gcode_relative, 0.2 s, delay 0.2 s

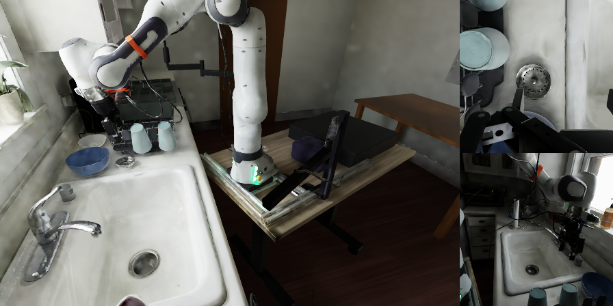R 431 -257 199, -22 -14 -97, 33 92 -21, 88. Camera 541 676 605, -48 -71 -51, -83 56 0

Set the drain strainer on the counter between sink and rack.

G91 G1 X-0.4 Y0.1 Z0.1 A0.0 B0.0 C0.0 S87.8
